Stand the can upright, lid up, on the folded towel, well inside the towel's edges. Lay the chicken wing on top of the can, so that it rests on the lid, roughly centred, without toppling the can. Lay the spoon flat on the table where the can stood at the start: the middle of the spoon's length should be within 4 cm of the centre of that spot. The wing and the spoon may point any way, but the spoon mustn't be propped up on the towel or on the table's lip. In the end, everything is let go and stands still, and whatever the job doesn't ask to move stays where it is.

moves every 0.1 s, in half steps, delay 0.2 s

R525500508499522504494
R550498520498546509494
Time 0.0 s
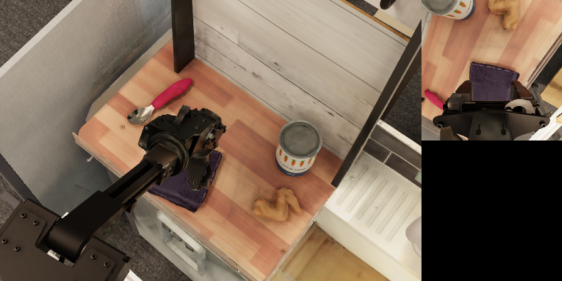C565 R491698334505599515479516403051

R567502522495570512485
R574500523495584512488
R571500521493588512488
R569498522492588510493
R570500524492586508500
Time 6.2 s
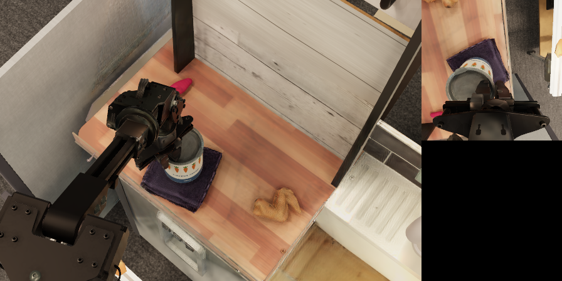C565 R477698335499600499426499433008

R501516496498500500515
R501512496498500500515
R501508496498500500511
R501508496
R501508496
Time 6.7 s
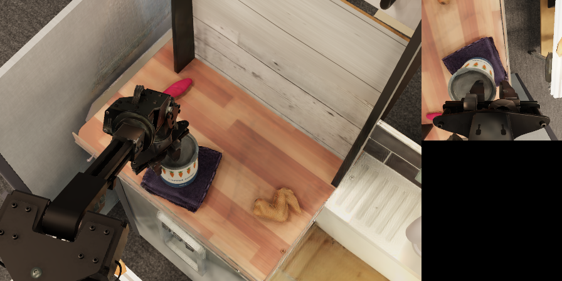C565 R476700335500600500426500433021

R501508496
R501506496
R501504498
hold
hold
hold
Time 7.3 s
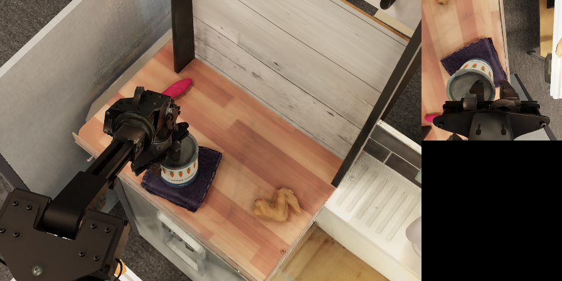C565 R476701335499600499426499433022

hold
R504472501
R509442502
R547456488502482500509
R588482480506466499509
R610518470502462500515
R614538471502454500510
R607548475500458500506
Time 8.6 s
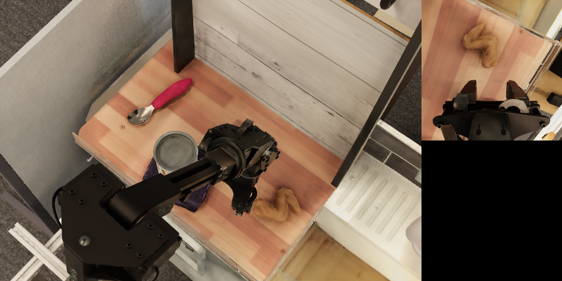C565 R507708325498600498476497403039

R516524496
R507518496
R503510497
hold
R504498499
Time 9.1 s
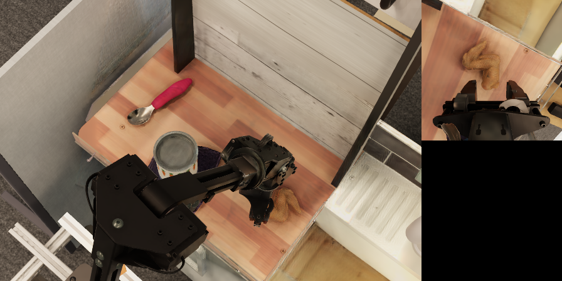C565 R512714324499600499477499403039

R504498501
R504498501
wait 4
R502510501
R502520501
R500532500
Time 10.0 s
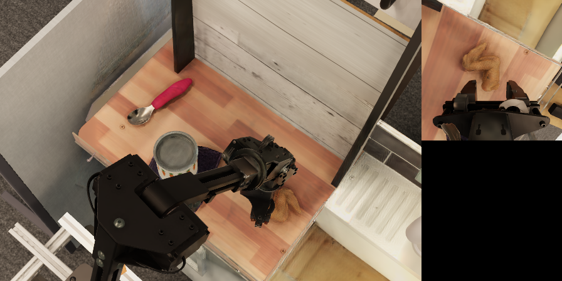C565 R513715324499600499477499403039

R500536498
R497528497
R497518497
R498508499499500502495
R498506499499500502495
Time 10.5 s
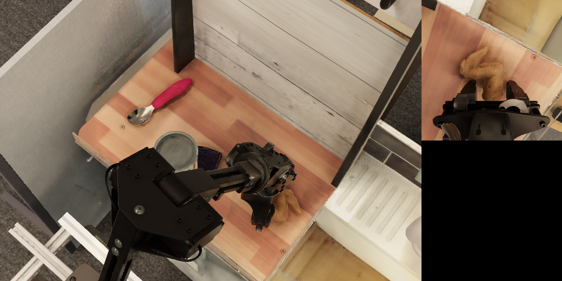C565 R514721324500600500477500403039

R498502499498500500492
R500500498500500500492
R498500500500500500492
R498500500500500500492
R498500500500500500492
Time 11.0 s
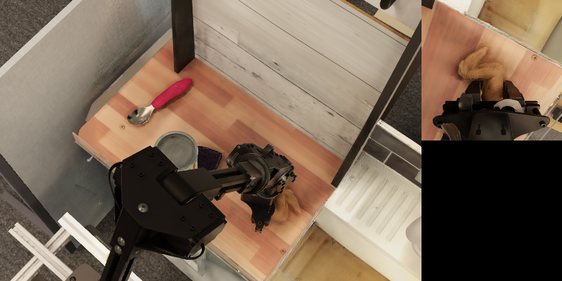C565 R513722324500600499477499403029

R500500500500500500492
R500500498500500500492
R498500500500500500495
R500500500500500500495
R502470501500500500506
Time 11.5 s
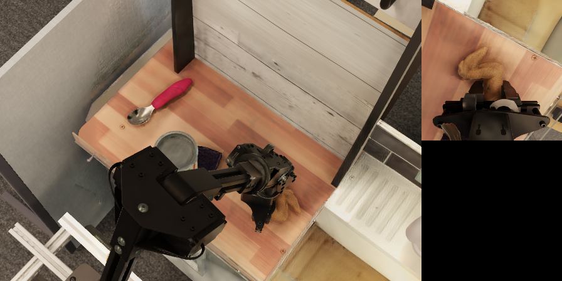C565 R513722324500600499477499403023

R503442503
R503428503
R502428501
R505452505
R505478505
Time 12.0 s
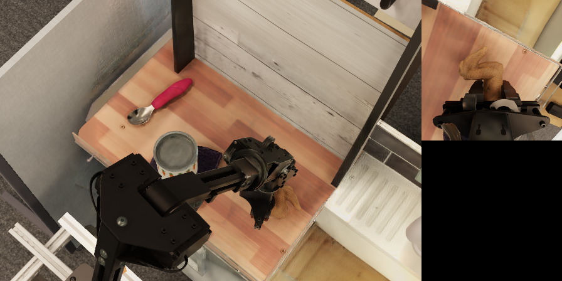C565 R512714323498600498477497403023

R502494501
R502496500
R502496501
R502496501
hold
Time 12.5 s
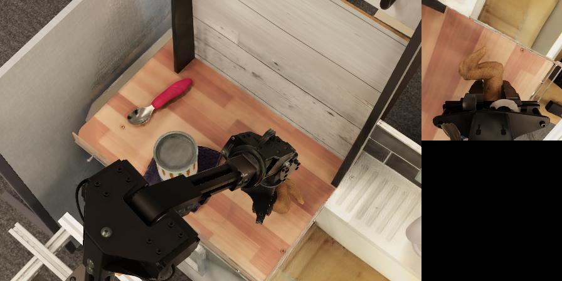C565 R513710324499600498477498403023

hold
hold
R493476506500512500500
R486454510500524500500
R457444527501546498500
R430448542501564498500
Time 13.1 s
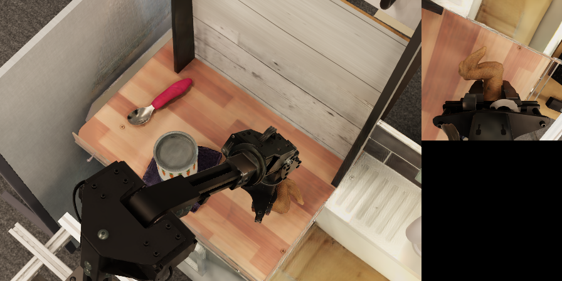C565 R512707323498600498471497404023

R412464551502568500500
R407480550500572500500
R407486550498568500500
R408486554498564500500
R415494548500548500500
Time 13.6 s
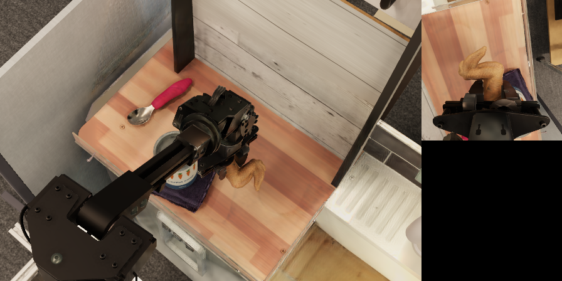C565 R497697333500600499417499444023

R424500544502532500500
R445514528500514500500
R462522522
R480528509
R489524505
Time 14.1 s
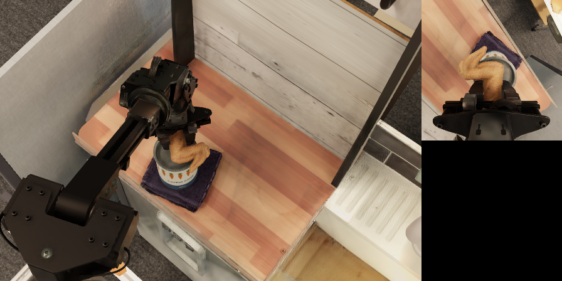C565 R481696342500600498403499477023

R492518500
R492510500
R492508502
R494508501
R494508501
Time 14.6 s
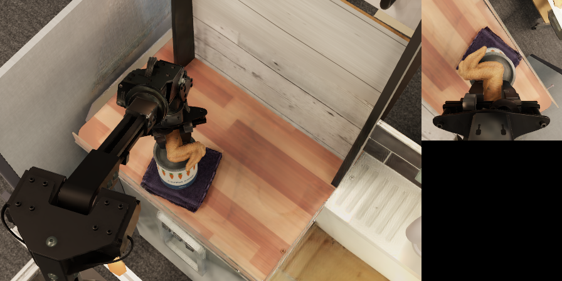C565 R480698343500600499403500477023

R494506501
R496506499
R498504499
R498504499
hold
hold
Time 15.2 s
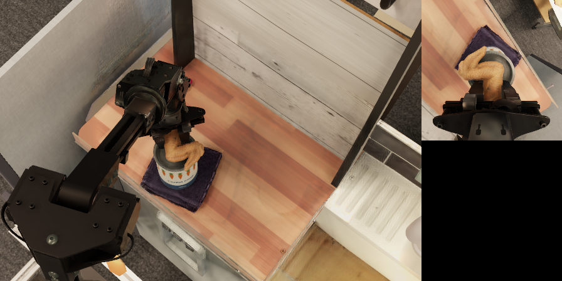C565 R479699344500600500403500476023

hold
hold
R500500500500500500517
R500500500500500500517
R500500500500500500511
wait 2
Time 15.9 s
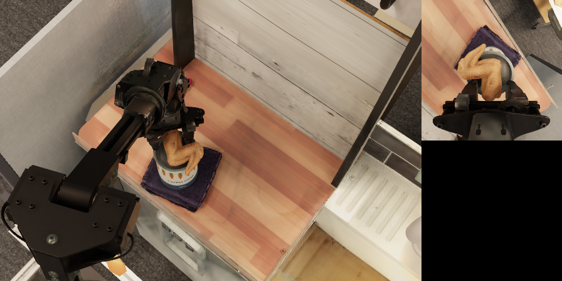C565 R479699343500600499403500476038

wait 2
R500470506
R500442515
R489460554500530500500
R481486596504560499500
R475518597500570500500
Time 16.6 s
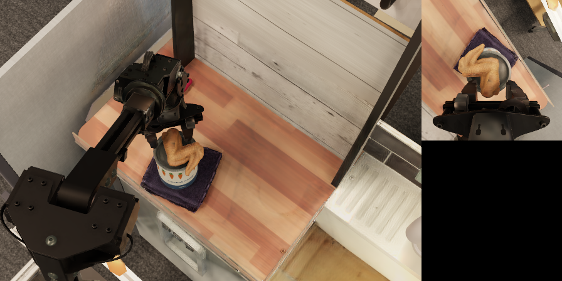C565 R478695345499600498402499482038

R477530582496578501500
R483542572498580500500
R486554567500580500500
R491566548498566500500
R493570531500552500500
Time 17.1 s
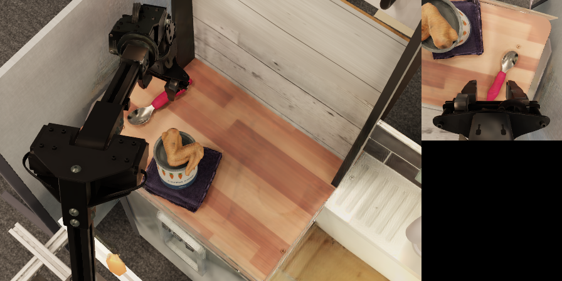C565 R474700366500600499414501551038

R498562515502530500500
R497550505502508500500
R498530500
R500520500
R500510498
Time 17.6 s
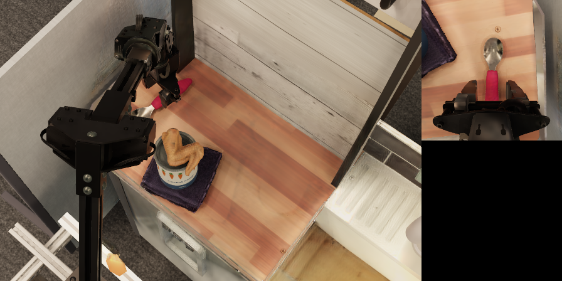C565 R472715372500600499434501576038

hold
hold
hold
R502506501
R504516501
R504526499
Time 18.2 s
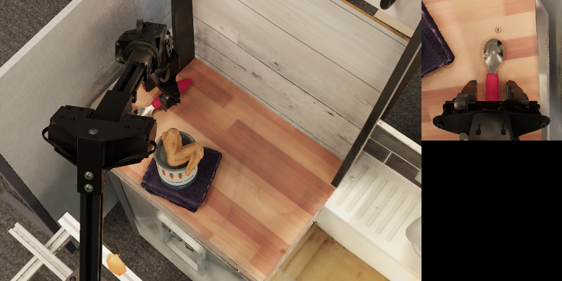C565 R472717371500600499434501576038

R504530499
R504522499
R504514499
R504504499500500500494
R504500499500500500494
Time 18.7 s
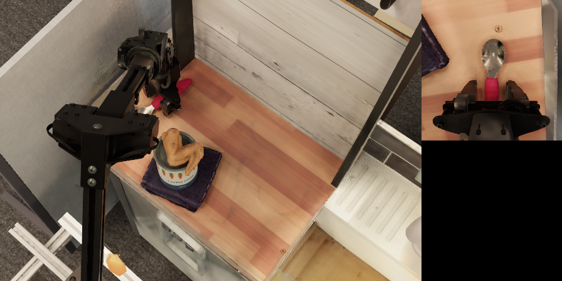C565 R472722372500600499434501575038

R504500499500502500488
R504500499500502500488
R504500499500500500488
R504500499500500500488
R500500500500500500489
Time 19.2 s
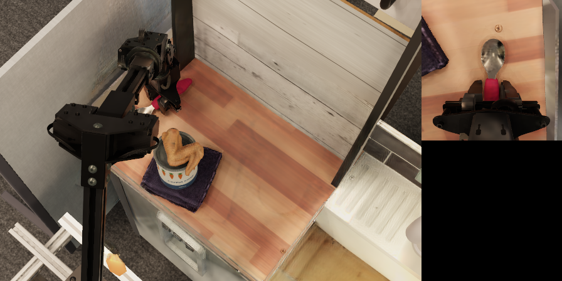C565 R472723372500600499434501575023

R500500500500500500489
R500500500500500500494
R500500500500500500494
R500476502500500500494
R501452504500500500504
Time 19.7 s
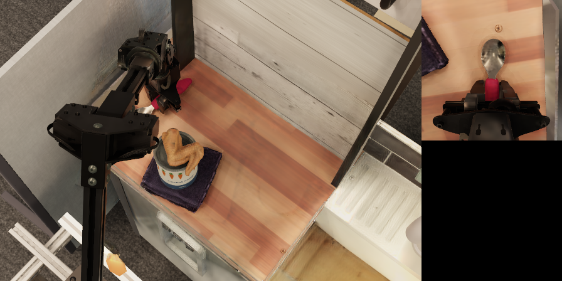C565 R472723372500600499434501575020

R501444504
R501440506
R501460506
R501478506
R499490504
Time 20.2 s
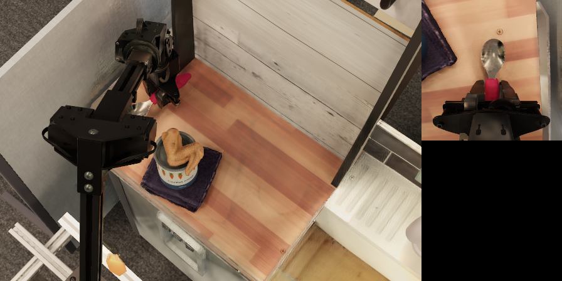C565 R472716371500600497434502575020

R499490504
R500490502
R500494502
R500496502
hold
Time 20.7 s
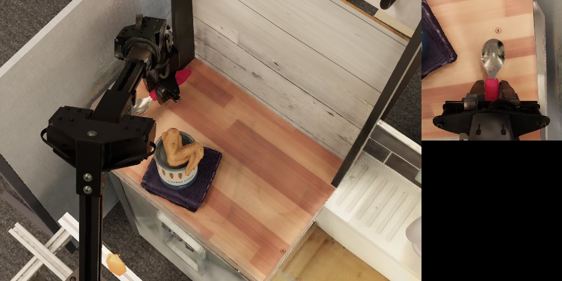C565 R472714371500600498434502575020

hold
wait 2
R522502488500504500500
R544506477500510500500
R579508462500524500500
R602512447500536500500
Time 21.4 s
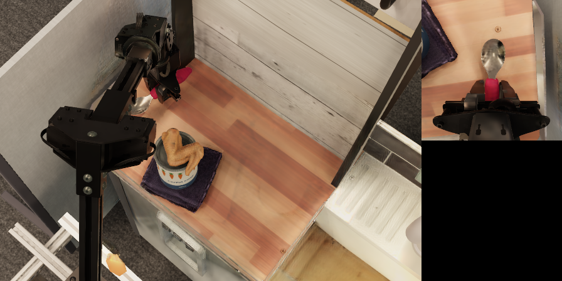C565 R474713371500600498435502576020

R613512441500546500500
R615510440500552500500
R615514442502552500500
R617518442502552500500
R605518443500546500500
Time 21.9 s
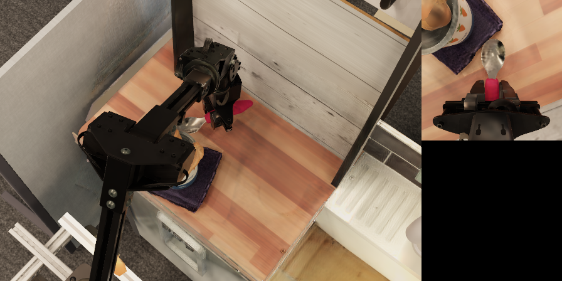C565 R498715359500600497463502593020

R594516446500538500500
R577518454500528502500
R569518464502522500500
R552522477502512500500
R536530487
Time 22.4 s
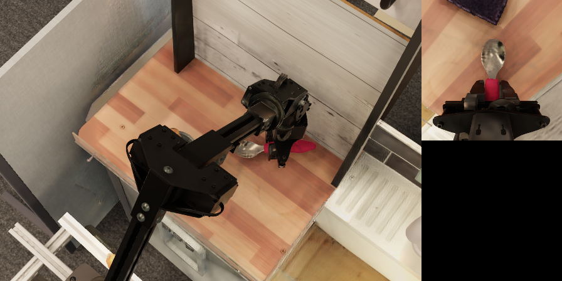C565 R520717347499600497494503600020

R517528496
R508524498
R502514500502500500514
R502510500502500500513
R502508500500500500509
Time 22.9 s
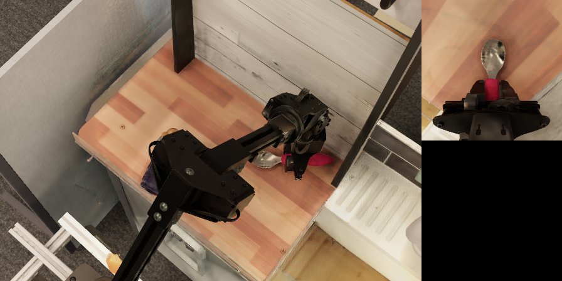C565 R525721344499600497498503600022

R502508500
R501508498
R502506500
R502504500
R502504500
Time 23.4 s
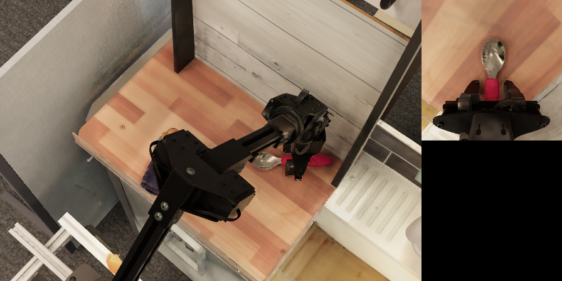C565 R525722344499600497498503600032

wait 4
R500476500
R500454498
R494432493502500500519
R488418486501500498519
R483426484500500498511
R481444480
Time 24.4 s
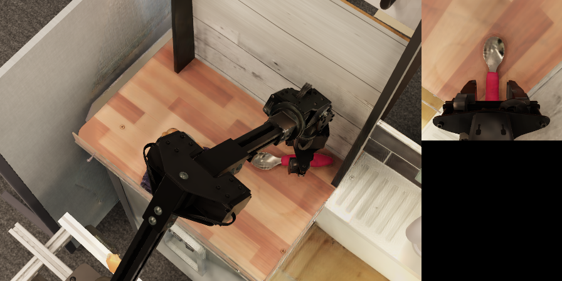C565 R526715344500600499498501600044

R486470487
R492488492
R492496494
R492498494
R492498494
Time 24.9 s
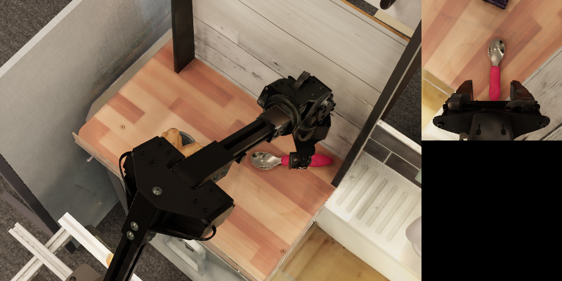C565 R525705343502600500498500600050

R492498494
R495496497
hold
hold
hold
hold
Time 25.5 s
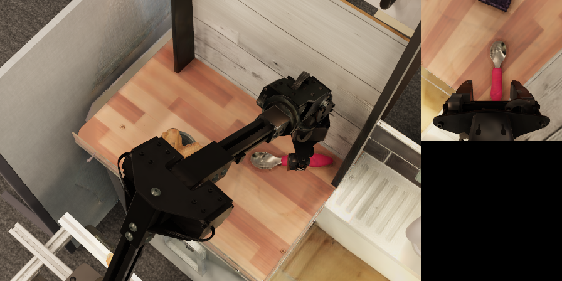C565 R524705342501600499498501600050

hold
hold
hold
hold
hold
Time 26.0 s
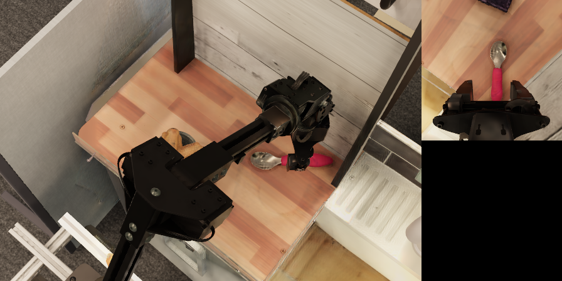C565 R524705342500600499498501600050

hold
hold
hold
hold
hold
